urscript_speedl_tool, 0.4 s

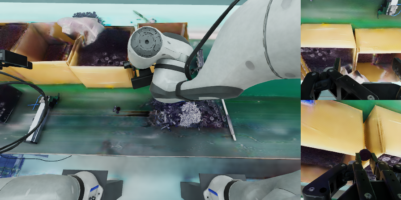R -56 499 448, -14 82 55, -96 3 -29, 20. L -406 333 291, 1 89 46, -100 1 0, 88. Camera 713, 0 89 47, 100 0 0

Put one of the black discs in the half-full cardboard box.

speedl(in_tool([-0.054, -0.117, 0.032, 0.06, -0.08, 0.18]), a=5) # right
rq_move(255) # right
speedl(in_tool([0.000, 0.000, 0.000, 0.00, 0.00, 0.00]), a=5) # left
rq_move(0) # left
